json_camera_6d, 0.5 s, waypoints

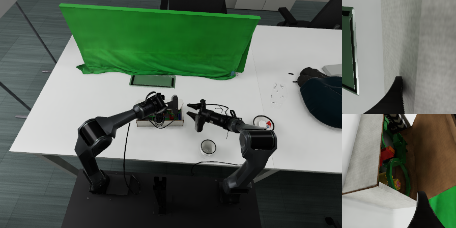R 95 -24 952, -79 -30 54, 1 -88 -48, 40. L -58 -22 948, -2 8 100, 1 100 -8, 80. Camera 934, 2 -52 -85
{"right": {"position": [0.095, -0.024, 0.952], "rotation": [-0.617, 0.372, -0.693, 0.006, -0.879, -0.477], "gripper": 0.040}, "left": {"position": [-0.058, -0.022, 0.948], "rotation": [1.000, -0.004, 0.022, 0.006, 0.997, -0.082], "gripper": 0.080}}

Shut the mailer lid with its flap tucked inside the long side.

{"right": {"position": [0.095, -0.024, 0.953], "rotation": [-0.622, 0.372, -0.689, 0.003, -0.879, -0.477], "gripper": 0.040}, "left": {"position": [-0.061, 0.004, 0.956], "rotation": [0.999, 0.002, 0.032, 0.003, 0.987, -0.161], "gripper": 0.080}}
